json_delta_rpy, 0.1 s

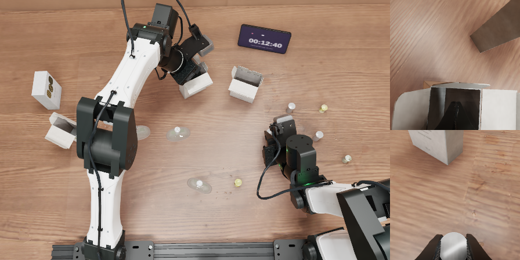R 314 -166 28, 79 22 -58, 26 -96 0, 19. L 466 36 93, 7 -56 -82, -82 -50 27, 0. Camera 31 36 905, 32 1 -95, -1 -100 -1

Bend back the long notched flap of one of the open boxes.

{"right": {"grip": 0.15}, "left": {"rotation": {"roll": 0.1, "pitch": -0.3, "yaw": 0.0}}}
